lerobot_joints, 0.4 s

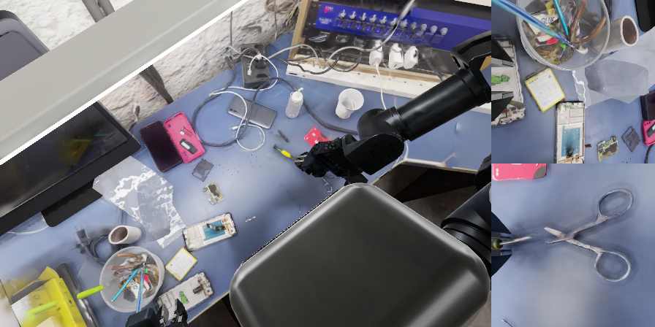R joints -73 -72 130 -129 89 -11 41, 256 -243 26, 36 13 -92, -35 94 0, 11. L joints 87 35 31 -164 47 46 16, 133 264 137, 50 -14 -85, -26 -97 0, 26. Camera 162 33 853, 22 -15 -96, -58 -82 0
{"right_j1.pos": -72.8, "right_j2.pos": -72.3, "right_j3.pos": 130.4, "right_j4.pos": -128.5, "right_j5.pos": 88.6, "right_j6.pos": -11.1, "right_j7.pos": 41.3, "right_grip.pos": 11, "left_j1.pos": 87.4, "left_j2.pos": 35.0, "left_j3.pos": 31.4, "left_j4.pos": -164.3, "left_j5.pos": 46.9, "left_j6.pos": 45.6, "left_j7.pos": 15.9, "left_grip.pos": 24}

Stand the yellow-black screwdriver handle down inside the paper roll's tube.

{"right_j1.pos": -79.7, "right_j2.pos": -70.4, "right_j3.pos": 124.5, "right_j4.pos": -133.8, "right_j5.pos": 70.0, "right_j6.pos": -15.7, "right_j7.pos": 51.5, "right_grip.pos": 0, "left_j1.pos": 87.4, "left_j2.pos": 35.0, "left_j3.pos": 31.4, "left_j4.pos": -164.3, "left_j5.pos": 46.9, "left_j6.pos": 45.6, "left_j7.pos": 15.9, "left_grip.pos": 24}
